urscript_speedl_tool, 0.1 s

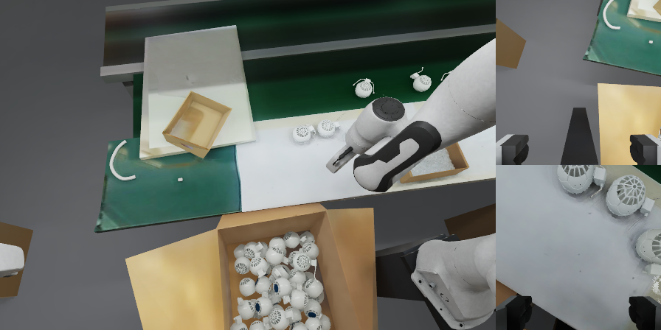R 312 866 374, -1 100 3, 76 -1 65, 77. L -468 569 5, -1 100 0, 94 1 35, 78. Camera 1006, 0 93 37, 100 0 0

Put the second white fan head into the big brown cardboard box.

speedl(in_tool([0.076, 0.123, 0.002, 0.00, -0.04, 0.41]), a=5) # right
rq_move(1) # right
speedl(in_tool([0.000, 0.000, 0.000, 0.00, 0.00, 0.00]), a=5) # left
rq_move(0) # left
